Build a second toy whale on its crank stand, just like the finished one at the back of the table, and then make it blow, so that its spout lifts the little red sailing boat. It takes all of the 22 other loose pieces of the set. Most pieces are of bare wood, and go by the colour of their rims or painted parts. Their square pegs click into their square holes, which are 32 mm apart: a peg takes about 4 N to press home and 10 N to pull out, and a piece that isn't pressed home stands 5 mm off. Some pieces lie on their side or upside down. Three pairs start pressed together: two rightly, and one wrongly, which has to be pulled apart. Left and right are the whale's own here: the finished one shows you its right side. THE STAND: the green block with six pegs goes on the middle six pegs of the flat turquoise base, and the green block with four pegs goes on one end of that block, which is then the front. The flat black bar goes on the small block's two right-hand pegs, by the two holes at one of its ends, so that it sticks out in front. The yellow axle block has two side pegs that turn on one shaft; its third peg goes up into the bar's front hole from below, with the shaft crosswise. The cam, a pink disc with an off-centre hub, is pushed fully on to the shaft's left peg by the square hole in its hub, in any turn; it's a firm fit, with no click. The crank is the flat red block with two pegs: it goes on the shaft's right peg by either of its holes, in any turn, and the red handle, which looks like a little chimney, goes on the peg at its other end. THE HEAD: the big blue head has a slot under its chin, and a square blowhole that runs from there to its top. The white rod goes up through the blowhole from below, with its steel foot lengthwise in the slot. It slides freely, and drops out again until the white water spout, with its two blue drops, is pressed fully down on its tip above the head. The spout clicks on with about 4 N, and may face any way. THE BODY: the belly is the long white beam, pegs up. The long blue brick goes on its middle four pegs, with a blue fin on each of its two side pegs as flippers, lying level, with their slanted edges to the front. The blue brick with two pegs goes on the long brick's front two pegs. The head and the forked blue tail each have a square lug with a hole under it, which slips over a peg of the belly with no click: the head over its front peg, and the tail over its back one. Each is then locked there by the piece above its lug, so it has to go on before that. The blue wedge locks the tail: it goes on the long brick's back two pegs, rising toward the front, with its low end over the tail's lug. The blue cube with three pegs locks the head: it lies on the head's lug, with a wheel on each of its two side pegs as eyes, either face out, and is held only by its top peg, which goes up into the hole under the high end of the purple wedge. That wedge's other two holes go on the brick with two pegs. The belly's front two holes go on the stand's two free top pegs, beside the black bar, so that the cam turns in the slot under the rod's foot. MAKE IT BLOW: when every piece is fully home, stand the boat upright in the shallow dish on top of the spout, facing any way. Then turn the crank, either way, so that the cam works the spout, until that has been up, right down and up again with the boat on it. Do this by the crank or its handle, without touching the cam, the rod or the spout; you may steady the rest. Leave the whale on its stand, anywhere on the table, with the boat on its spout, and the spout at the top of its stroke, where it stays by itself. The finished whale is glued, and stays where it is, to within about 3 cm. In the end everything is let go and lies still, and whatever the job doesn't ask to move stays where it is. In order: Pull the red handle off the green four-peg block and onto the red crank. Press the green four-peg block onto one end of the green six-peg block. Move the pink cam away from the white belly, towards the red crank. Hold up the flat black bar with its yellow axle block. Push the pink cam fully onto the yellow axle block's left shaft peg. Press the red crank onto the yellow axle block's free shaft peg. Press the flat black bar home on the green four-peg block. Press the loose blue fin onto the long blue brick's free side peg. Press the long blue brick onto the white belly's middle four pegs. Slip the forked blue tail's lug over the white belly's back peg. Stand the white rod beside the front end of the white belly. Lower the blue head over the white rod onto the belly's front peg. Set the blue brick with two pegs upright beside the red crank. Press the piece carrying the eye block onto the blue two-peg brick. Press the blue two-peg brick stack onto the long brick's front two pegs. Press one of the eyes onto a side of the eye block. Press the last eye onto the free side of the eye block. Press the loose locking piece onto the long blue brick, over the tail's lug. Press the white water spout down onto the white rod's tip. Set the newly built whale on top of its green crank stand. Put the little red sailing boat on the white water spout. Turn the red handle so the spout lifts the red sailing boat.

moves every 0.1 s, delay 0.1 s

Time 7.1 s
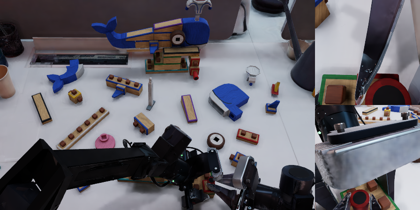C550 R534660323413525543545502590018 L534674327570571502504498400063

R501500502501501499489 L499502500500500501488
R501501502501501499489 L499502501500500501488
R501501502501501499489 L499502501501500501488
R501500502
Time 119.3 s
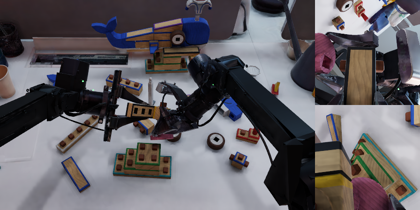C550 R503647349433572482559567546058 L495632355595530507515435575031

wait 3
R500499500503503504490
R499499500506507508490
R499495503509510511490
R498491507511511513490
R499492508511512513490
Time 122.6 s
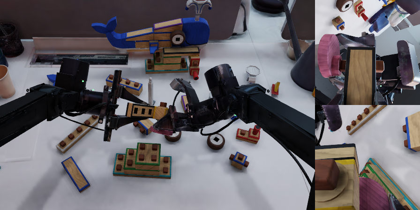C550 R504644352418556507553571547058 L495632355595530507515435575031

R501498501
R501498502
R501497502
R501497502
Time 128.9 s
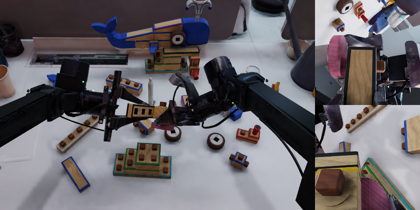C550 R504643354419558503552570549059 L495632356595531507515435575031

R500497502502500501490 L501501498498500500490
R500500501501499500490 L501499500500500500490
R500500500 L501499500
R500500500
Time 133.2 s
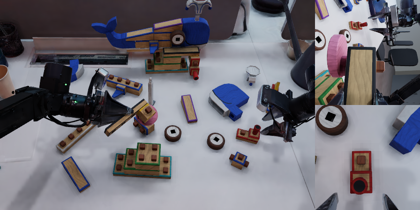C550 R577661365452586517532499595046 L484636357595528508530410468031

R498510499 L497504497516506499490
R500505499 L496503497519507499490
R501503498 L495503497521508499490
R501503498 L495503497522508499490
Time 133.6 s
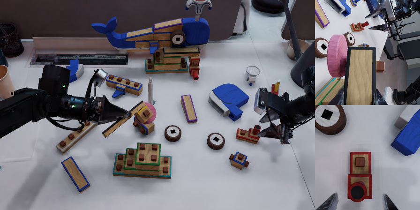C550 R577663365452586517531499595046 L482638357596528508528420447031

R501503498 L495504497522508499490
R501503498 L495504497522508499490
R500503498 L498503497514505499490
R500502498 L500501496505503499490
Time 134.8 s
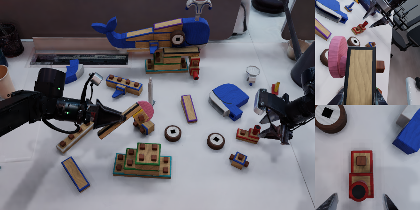C550 R577664365452586516532500595046 L480639357596526508523436427031

hold
hold
hold
hold
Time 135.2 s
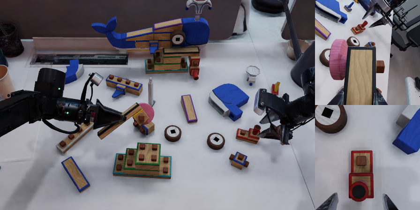C550 R577664365452586516532500595046 L480639357596526507523436427031

hold
hold
hold
hold
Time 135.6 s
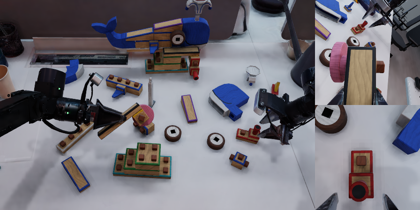C550 R577664365452586516532500595046 L480639357596526507523436427031

R496508502
R492514503
R491515504
R494511505
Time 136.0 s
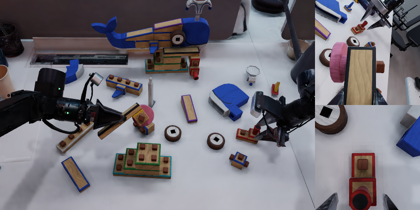C550 R574668365452587514531502595046 L480639357596526507523436427031

R496508505
R497507504
R496507504
R498504503
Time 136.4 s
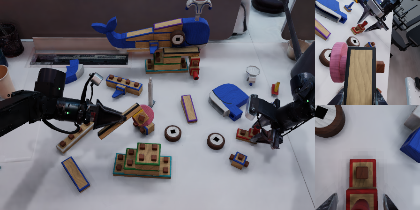C550 R573671366452587515532501595046 L480639357596526507523436427031

R498504503
R498505503
R497506503
R498504503500499500472
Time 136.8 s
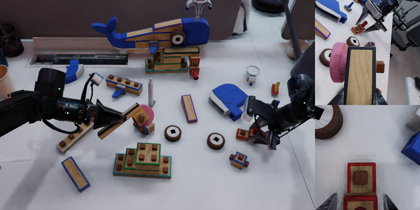C550 R572673366452587515532501595046 L480639357596526507523436427031

R500501503501500500472
R501498502501500500484
R501498502501500500488
R501498502501500500488
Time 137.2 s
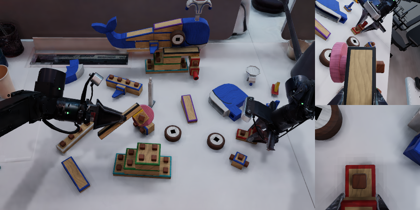C550 R571673366452587515532501595031 L480639357596526507523436427031

R501498502501500500488
R500498502
R500498502
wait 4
R499489499 L509500500
R499478498 L518500500
R490470494504503503490 L522500501
R480466491508506505490 L520501503
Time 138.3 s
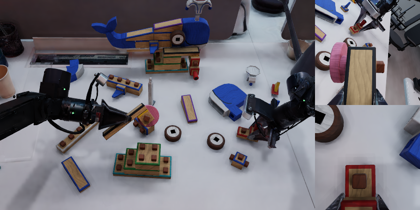C550 R571668366452586517533500595031 L486638356597525505520435427031

R477472493509506506490 L514502504
R473477495510506508490 L511503504
R470481492511508508490 L510503504
R470481492510508508490 L509503504
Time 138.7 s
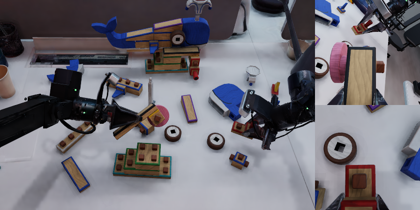C550 R562660361449581530541492591031 L491638356597525505521435427031

R468479494512507508490 L505503504
R468480494512508509490 L501503504
R470481493511508508490 L499504504
R470480494512508508490 L499503504
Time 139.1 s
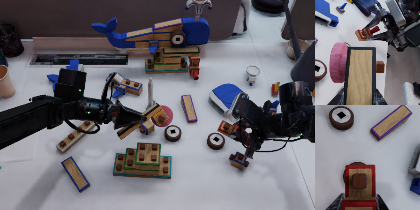C550 R550654357445571544549485586031 L493638356597525505521435427031

R470480494512509508490 L499503504
R472481495511509507490 L499503504
R472480495512509507490 L499503503
R472480493513510508490 L499502501
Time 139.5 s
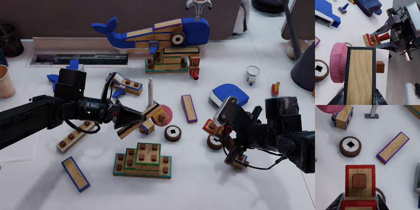C550 R539648353445560558558478578031 L492638357596526507522436427031

R473481494512509508490
R473479495512510508490
R472478494513510508490
R473478493512509508490
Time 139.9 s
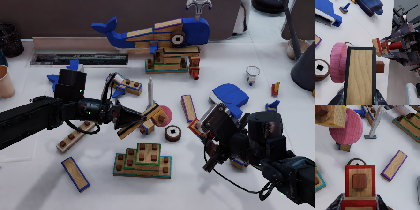C550 R527643348446547570567473569031 L492639357596526507523436427031

R474478494512510508490
R474478494512510508490
R476480494512509508490
R488485498508507506490
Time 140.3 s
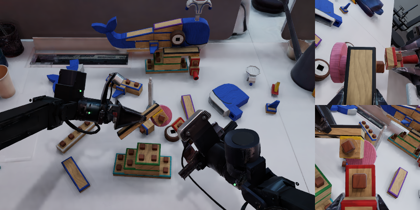C550 R516637344450533580574470560031 L492639357596526507523436427031

R490490501506507505490
R489493501506506505490
R486492500506505505490
R489491501506505505490
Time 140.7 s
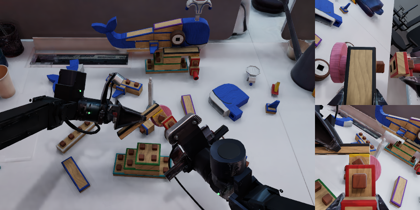C550 R511635343453527584579470554031 L492639357596526507523436427031

R493492501505504504490
R496495504504503503490
R498497507503503503490
R498499508502502502490
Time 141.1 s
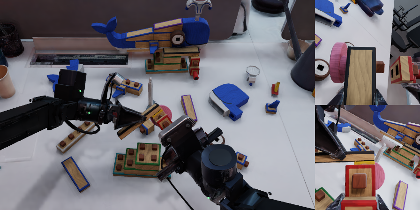C550 R509636344455524586580470551031 L492639357596526507523436427031

R498498508502501502490
R498497508502501502490
R499497505502501502490
R499495503502501502490
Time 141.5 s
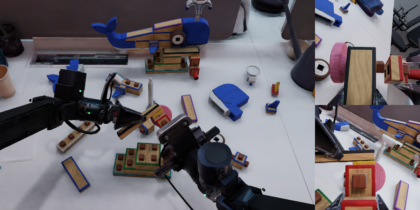C550 R508637346455524586581470551031 L492639357596526507523436427031

R500494502502501502490
R500495502502501502490
R500495502502501502490
R500495502502501502490
R500496501
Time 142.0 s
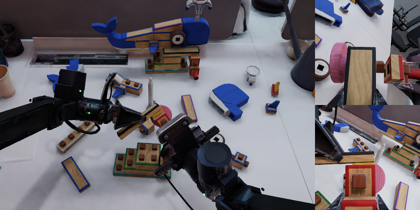C550 R508636346455522586581470550031 L492639357596526507523436427031

R500498501
hold
hold
hold
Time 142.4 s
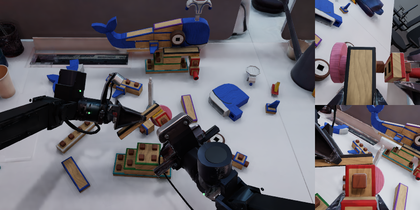C550 R508636346455521587582470549031 L492639357596526507523436427031

R501499500502496495490
R501498501503491490490
R502498501504487486490
R502497500504486485490
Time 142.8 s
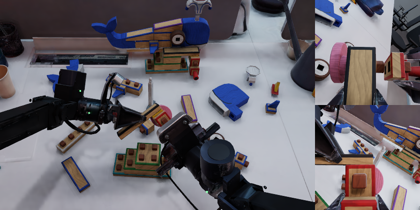C550 R508635347450523584575462555031 L492639357596526507523436427031

R501498498504486484490
R501499498504486484490
R501499498503486484490
R502500498503486484490
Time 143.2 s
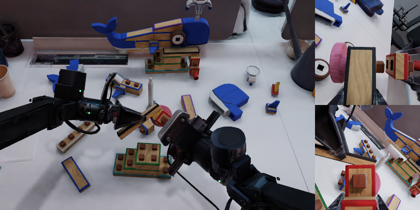C550 R509634348442529576557447563031 L492639357596526507523436427031

R502500498504486484490
R502500498504486485490
R500502499502491490490
R499503499500495495490
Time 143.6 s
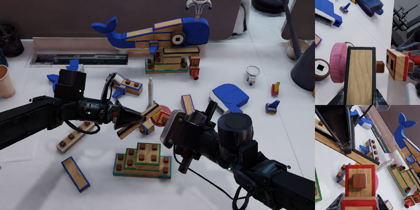C550 R510633348437535569538437567031 L492639357596526507523436427031

R499504500500497498490
R499505500
R499504500
hold
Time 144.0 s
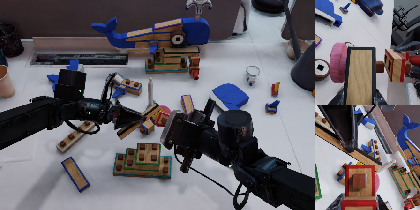C550 R510634349436536568537436568031 L492639357596526507523436427031

hold
hold
R500502500
R500503501
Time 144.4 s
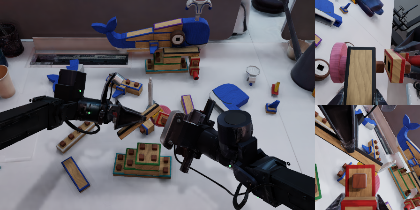C550 R510634349436536568536436568031 L492639357596526507523436427031

R500503502
R500502502
R499501501
R499501501
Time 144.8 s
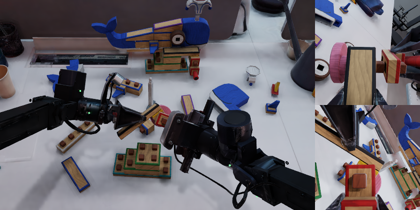C550 R510635349436536568536436568031 L492639357596526507523436427031

R499501502
R499501502
R499501502
R499502503
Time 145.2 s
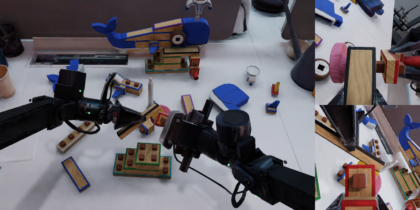C550 R509636350436536568536436568031 L492639357596526508523436427031

R499502503
R499502502
hold
hold
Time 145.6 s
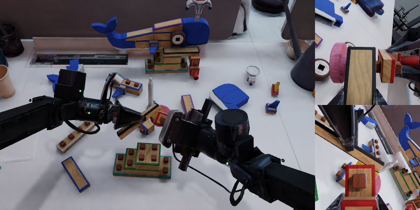C550 R509636351436536568536436568031 L492639357596526508523436427031

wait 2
R503508503498501498490 L505493493500504496490
R506516506496503497490 L510486487501508494490
R509521506495504496490 L514479480501511491490
R512525505494506495490 L519473473501515489490
